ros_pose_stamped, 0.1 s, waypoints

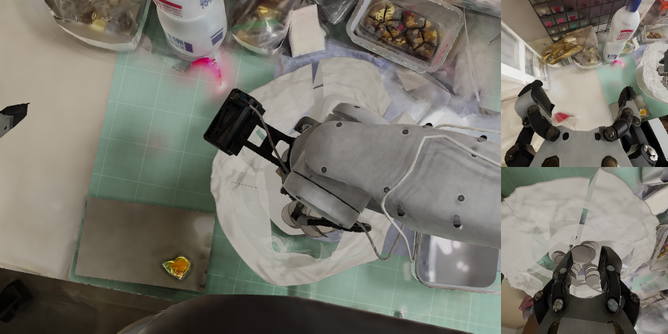R 380 -6 55, 20 15 -97, 93 -35 14, 48. L 360 351 233, 80 -20 -56, -25 -97 0, 120. Camera 184 22 1030, 17 3 -98, 19 -98 0
right_pose: {position: {x: 0.3800, y: -0.0056, z: 0.0555}, orientation: {x: -0.813, y: -0.568, z: -0.125, w: 0.005}}
right_gripper: {position: 0.0484}
left_pose: {position: {x: 0.3596, y: 0.3513, z: 0.2329}, orientation: {x: 0.876, y: -0.113, z: 0.465, w: 0.057}}
left_gripper: {position: 0.1202}

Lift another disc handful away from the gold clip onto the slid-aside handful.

right_pose: {position: {x: 0.3922, y: -0.0195, z: 0.0591}, orientation: {x: -0.853, y: -0.503, z: -0.138, w: 0.002}}
right_gripper: {position: 0.0422}
